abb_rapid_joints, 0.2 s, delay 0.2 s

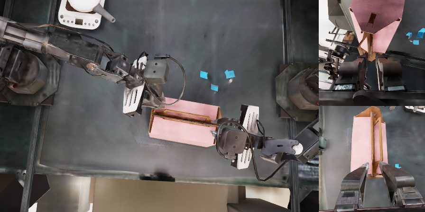R joints 48 -8 27 -49 62 68, -162 -127 212, 28 65 -70, 95 -10 28, 18. L joints -9 -6 23 -15 28 -1, -107 16 223, -26 -68 -68, 96 -10 -27, 13. Camera -259 20 928, 20 0 -98, 6 -100 1
T_ROB_R: MoveAbsJ [48.1,-8.3,27.2,-49.0,62.3,68.1], vmax, fine, tool0;
T_ROB_R: g_MoveTo 18.2;
T_ROB_L: MoveAbsJ [-9.3,-6.2,22.9,-15.0,27.6,-0.8], vmax, fine, tool0;
T_ROB_L: g_MoveTo 12.9;

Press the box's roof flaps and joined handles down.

T_ROB_R: MoveAbsJ [37.3,-8.6,20.9,-33.7,58.3,54.4], vmax, fine, tool0;
T_ROB_R: g_MoveTo 36.7;
T_ROB_L: MoveAbsJ [-21.4,-15.1,30.8,17.0,30.3,-28.5], vmax, fine, tool0;
T_ROB_L: g_MoveTo 17.8;
